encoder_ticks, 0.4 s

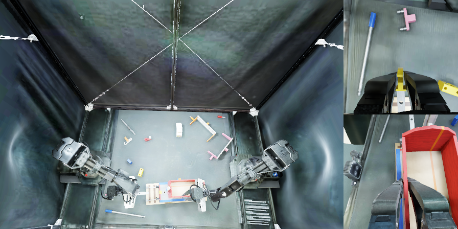R joints 33 -5 47 -102 24 121, -159 -74 145, -7 84 -54, 100 8 -1, 5. L joints -25 2 28 -8 71 153, -149 221 92, -3 26 -97, 100 8 -1, 8. Camera -229 15 1235, 45 -1 -89, 2 -100 2
2422,1990,2577,883,2324,3421,5,1760,2072,2365,1952,2860,3786,8

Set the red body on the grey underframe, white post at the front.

2424,1991,2580,894,2328,3415,0,1760,2072,2365,1952,2860,3786,0
